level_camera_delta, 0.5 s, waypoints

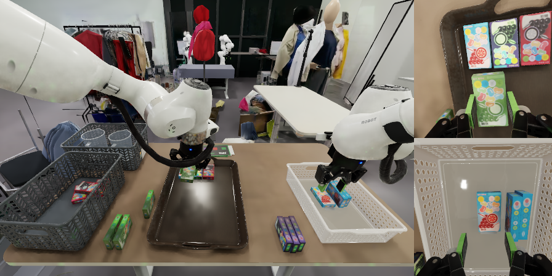R 415 454 447, -1 100 8, 100 0 3, 58. L -67 451 527, -12 98 17, 99 12 -3, 45. Camera 532, 0 51 86, 100 0 0

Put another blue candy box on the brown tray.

R500500500500500500499 L598515556500501508499
